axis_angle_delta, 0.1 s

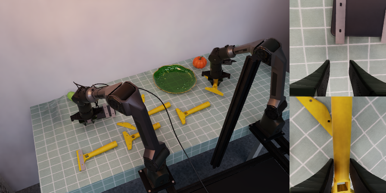R 334 -234 56, 6 -24 -97, -67 -73 14, 23. L 360 472 58, 19 -4 -98, -10 -99 2, 29. Camera -459 557 1016, 64 -29 -71, -42 -91 0

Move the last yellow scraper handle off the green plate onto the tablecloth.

right position: -0.1 -0.8 -0.5; rotation: -0.01 0.05 -1.00 13.5; gripper: 1.9
left position: 0.8 0.0 -0.3; rotation: 0.95 0.14 0.29 1.0; gripper: 2.9
